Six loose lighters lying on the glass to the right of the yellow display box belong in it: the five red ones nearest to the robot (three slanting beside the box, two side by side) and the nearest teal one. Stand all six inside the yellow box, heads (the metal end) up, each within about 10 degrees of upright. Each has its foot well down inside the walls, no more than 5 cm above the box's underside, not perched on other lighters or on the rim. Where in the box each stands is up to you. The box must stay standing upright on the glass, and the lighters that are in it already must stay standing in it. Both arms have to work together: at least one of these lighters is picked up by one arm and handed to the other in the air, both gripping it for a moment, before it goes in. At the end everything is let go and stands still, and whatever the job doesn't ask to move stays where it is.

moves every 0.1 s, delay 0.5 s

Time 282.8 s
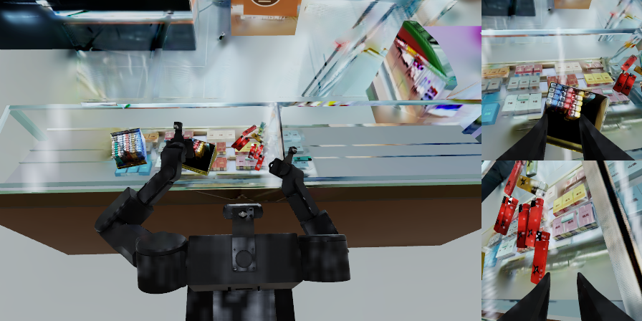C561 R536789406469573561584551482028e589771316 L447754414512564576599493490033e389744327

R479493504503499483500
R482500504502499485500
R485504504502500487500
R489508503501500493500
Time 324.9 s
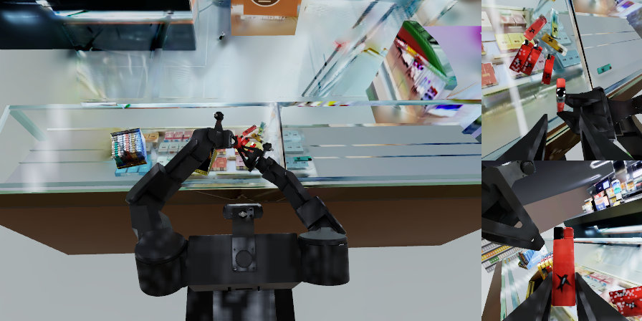C561 R500767415420483558548539578022e587766328 L495757414559574533581447474033e411742350

R500498500
R500498500
hold
hold
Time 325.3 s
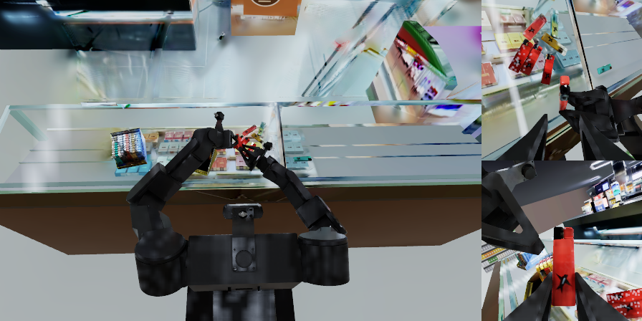C561 R501766415420483558549538578022e588766329 L495757414559574533581447474033e412742350

hold
L507505510
L515509520
L515510519499500501493
L509508513499500501493
L501506509500499501490
L499505507500499501494
L501502503500500500477
L502501502500499500480
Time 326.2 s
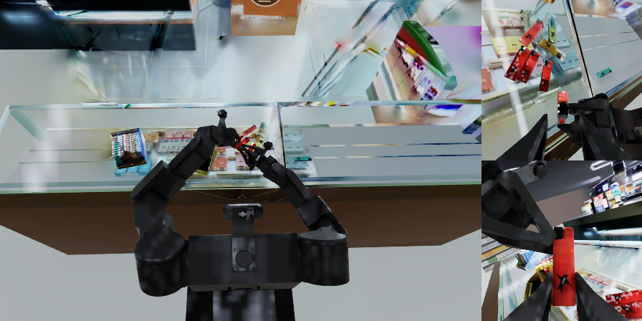C561 R501766416420482558549537579022e588766329 L499759418559574533580447473031e415741352

L501500500500500500491
L502500500500500500491
L502500500500500500491
L502500500
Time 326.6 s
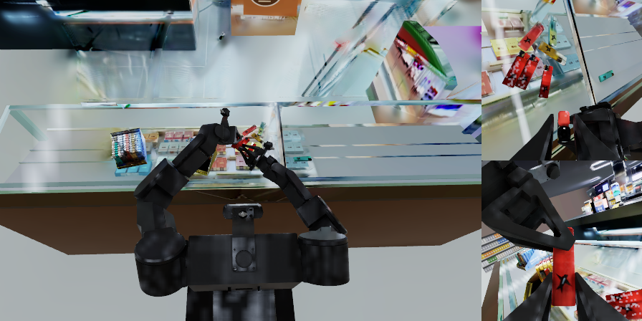C561 R501766416420482558549537579022e588766329 L500760421559574533581448473015e418741354

L502500500
R499500500500500500521 L502500500
R499500500500500500521
R499500499500500500514
L498500501
L497500501
L497500501
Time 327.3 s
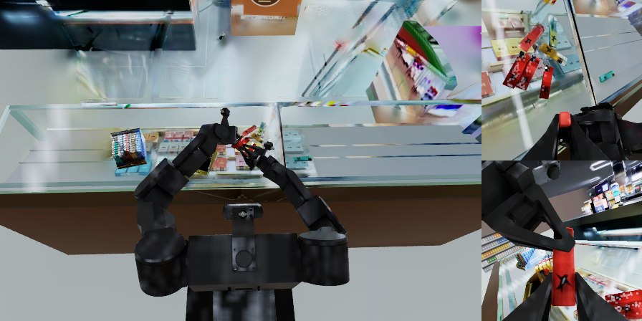C561 R501766416421482558549537579025e588766329 L500761422558574533581448473009e418741354

L497501501
R510504492499501500500 L492492503501499501492
R521507484498502499500 L488483505503499502492
R522509488494506496500 L477483501510498505492
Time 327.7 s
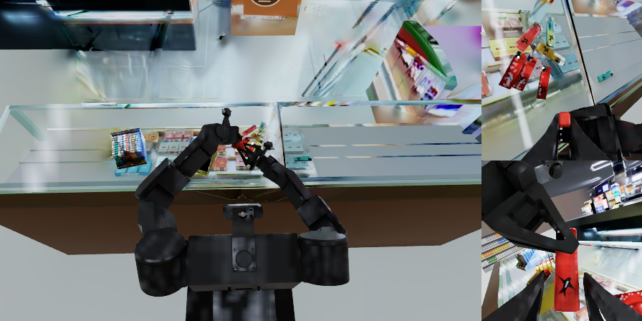C561 R501765416420482558549537579041e588766329 L501760421559574532581448473009e419741355

R518513496491511494500 L466490494514498508492
R504502499492511496500 L463498484515499509492
R499499500491511496500 L464503480515498510492e468508475
R495497498496506499500 L482505481507500505491
R492497497496506500500 L485503482508501504491
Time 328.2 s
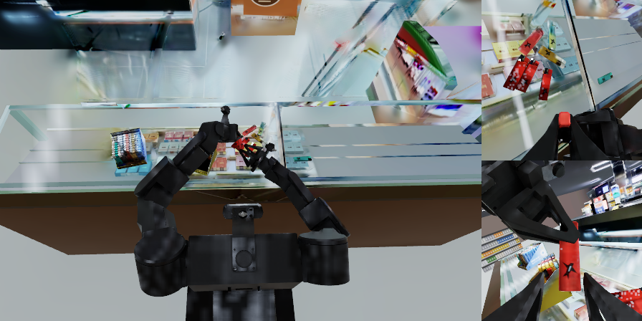C561 R504766413422485560552537577041e590766326 L499757423557574536582450473009e417739354

R499506503491512495500 L474499485514499508491
R495501498494506499500 L477503484507500506491
R492497498495506500500 L475506484507499506491
R500505503491512495500 L474500484513499507491
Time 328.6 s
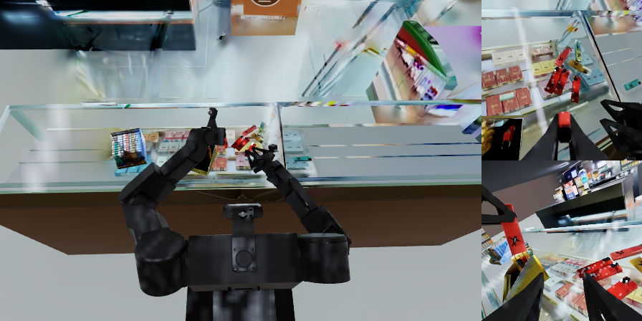C561 R509770415432501574568540561041e591768320 L484755421544572554590469468009e405738348

R494501498494506499500 L483504482507500505491
R490499497495505500500 L480510486505499505491
R498508501490511495500 L482508488509500506491
R492507501490511495500 L486524486505500505491
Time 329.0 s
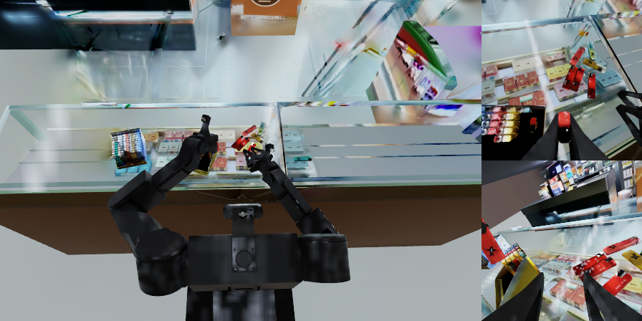C561 R509771416443512581578540549041e587771319 L475754417536567565593482467009e398739342

R486502501491510496500 L489535491501499503492
R490502503490511496500 L498539496
R491500506491511496500 L499543500
R491503506491511495500e477493525 L499530499e506515491
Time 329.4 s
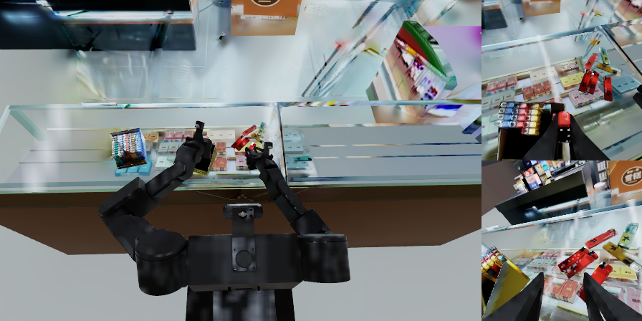C561 R512773418458525587587538531041e582773320 L468754414529558576594495468009e392739336

R492509505489511494500e478490527 L502515497e505511494
R494509506489511492500 L503504498
R494510506489512493500 L500498501
R492511506489511493500
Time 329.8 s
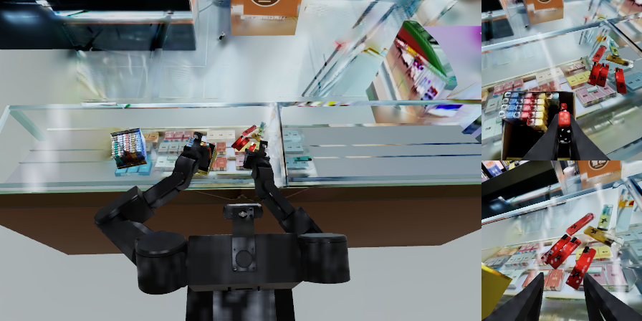C561 R512777419478542588594533508041e572774324 L464764412527555579595500468009e390742331

R494511506489511493500
R496511507489512492500
R497511507489512492500 L501502499
R496514507490510492500
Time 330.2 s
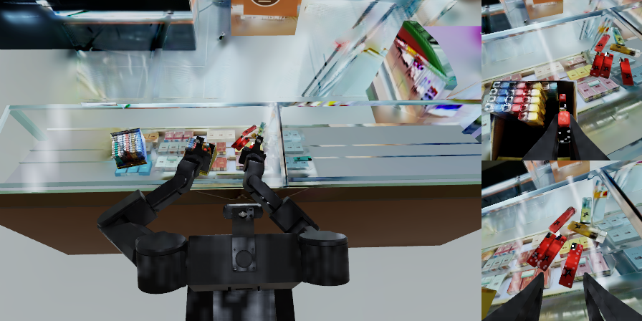C561 R512778420500556583596524485041e563770334 L465770411527557577594501467009e391745329

R498516506492509493500
R499514502494505496500
R499512501497501498500
R500511501e491507492
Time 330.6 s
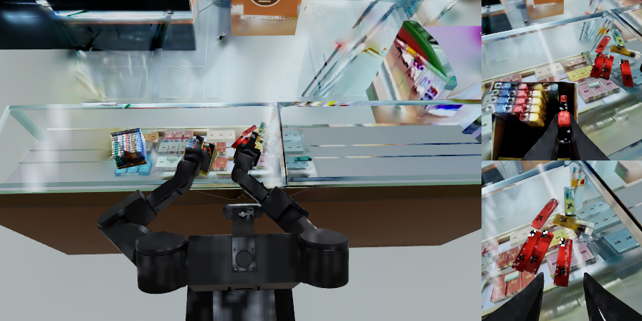C561 R512781422520567572593511464041e554764344 L465770412527557578595500467009e391745329

R499514499497501500500e490508491
R498516496497502501500
R499517496497501500500
R499517496496501500500
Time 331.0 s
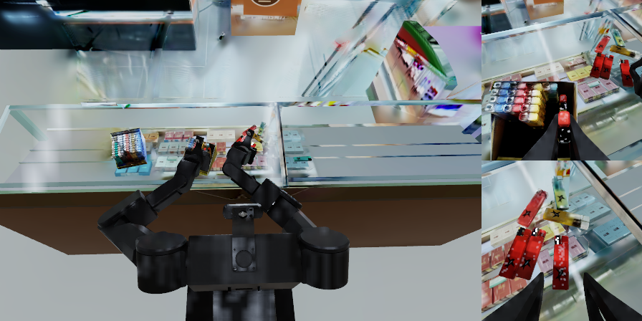C561 R512785424531570564589502455041e548760349 L465770412527557578595500468009e391745329

R499514497497501500500
R497511496
R497509495497501501500
R498509496
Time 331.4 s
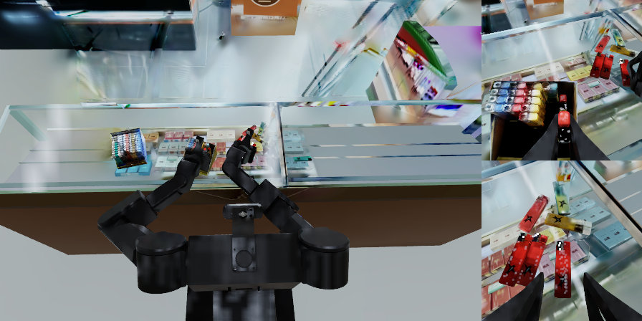C561 R512785426532569565589502455041e546761347 L465770412527557578595500468009e391745329

R498508496
R498508496
R498506497
R499504498
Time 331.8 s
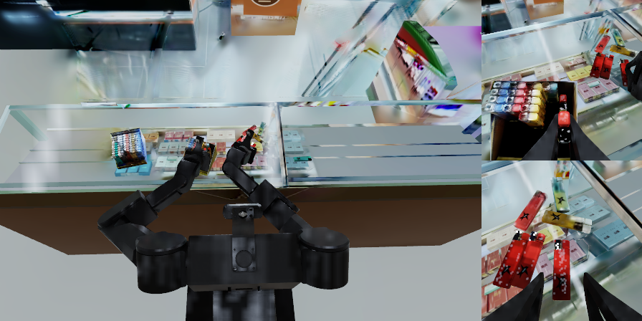C561 R512787426533569565589501454041e545761347 L465770412527557578595500468009e391745329

hold
hold
hold
R500503500 L500508501
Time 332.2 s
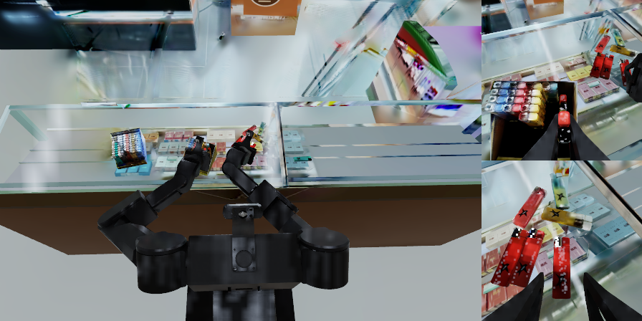C561 R512789425533570563589500454041e544762347 L465770412527557578595500468009e391745329

R500506501 L500517502
R501508501 L499523501
R501507500 L499523501
R501506501 L500519500
R500506501 L500516499
R499505500 L501511498
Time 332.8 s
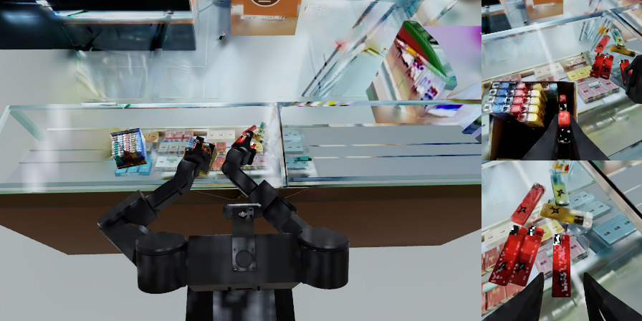C561 R512790425533571563588501453041e544762346 L465772412527557578594500467009e392746329

R499505500 L501509498
R500504500 L502506499
R501504499 L502505498
R500504500 L501504498500501500514
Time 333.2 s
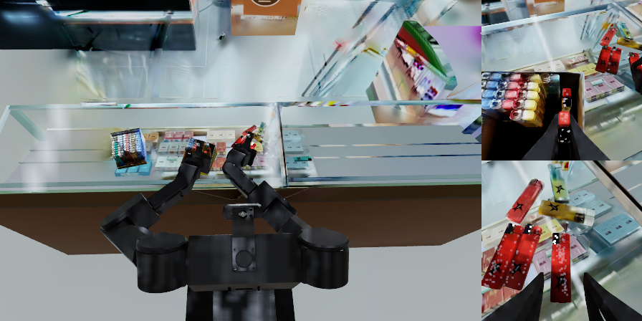C561 R512792426533571563588501453041e543763345 L464778413526557578595500468009e393748327

R500505500 L502503498500501500513
R499504500 L499501498499500501511
R499505499 L497498498
R499504499500500500485 L498492498
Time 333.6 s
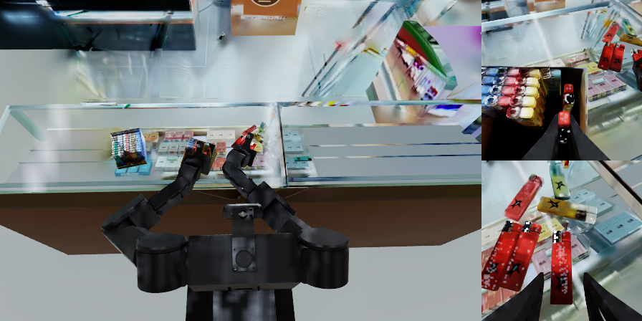C561 R512794426533571563588500453041e542763344 L464781413526557578595500468009e393749327

R500505499500500500485e502498503 L497487498
R500504500500500500487e503497504 L499480496
R500503500499498499494 L497475496
R502503499499499498490 L495469497
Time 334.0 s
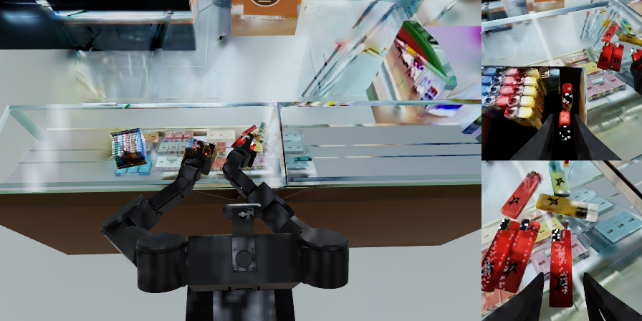C561 R512796426533571563588500453041e542764344 L464781413526557578595500468020e393749327

R501503499499499498491 L495465497
R500490499500498499492 L498465497502501499500e493492500
R501477499501498500492 L500466498501502498500e495493501
R502472502507493502490 L503472498499501497500
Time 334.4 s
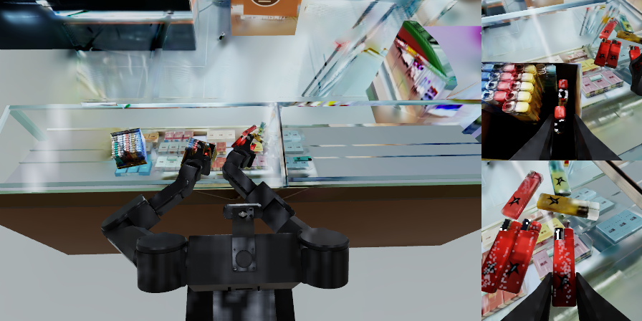C561 R512796426533570563588502452023e542763344 L465779411526559576595499468020e393749327

R502473505513488504490 L507476498498502497500
R501477500514487507490 L512478500497502496500
R499486493512487508490 L514482500495502495500
R501483495513487509490 L520484500494503493500
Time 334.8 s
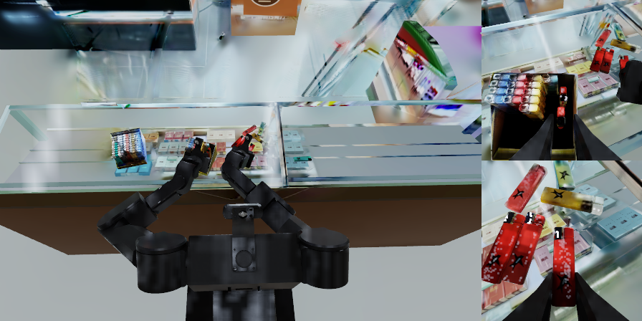C561 R510796424531573561589501454022e543763345 L464770410527560576595499468020e391746328

R503479498513487509490 L521485501493503493500
R504479497513487508490e532508482 L518486502493502494500
R504480497513487508490e532506483 L517486504494501494500
R505480497514487507490 L516490504493501494500
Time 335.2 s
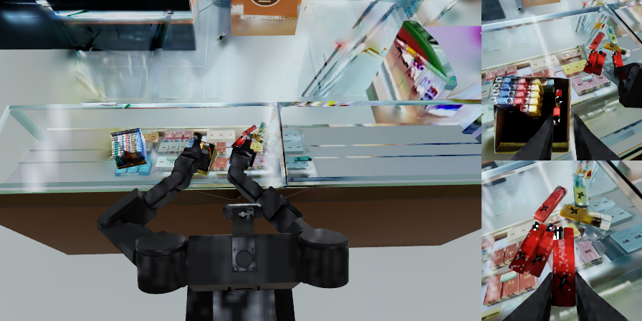C561 R508789425515565574595512470022e551766341 L465765409530564571594493467020e391744330

R505481496513488507490 L516490503492501494500
R505483495512488507490 L515489504492501494500
R505482497513488507490 L516489504493502494500
R506483497513488506490 L515490504493501495513
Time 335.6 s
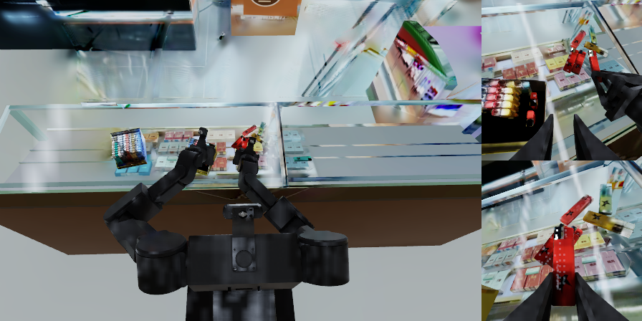C561 R505784423489553584596528495022e561772332 L474761408538569562592480465020e396745334

R506484497512488506490 L515490504492501495513
R506485497512488506490 L517489504492501494507
R507488498512488506490 L516489504493501494500
R507492498511488505490 L516491504493502495500
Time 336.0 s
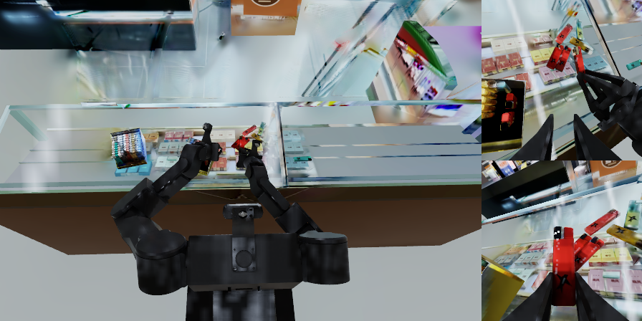C561 R503779421466535587590538520022e571773326 L480759407546573551588467467020e400745339

R508494500510489504490 L514492506494501496500
R508493502510489504490 L512494510496500497500
R506492503510490503490 L510497510497500497500
R507493506507494501490 L506498509
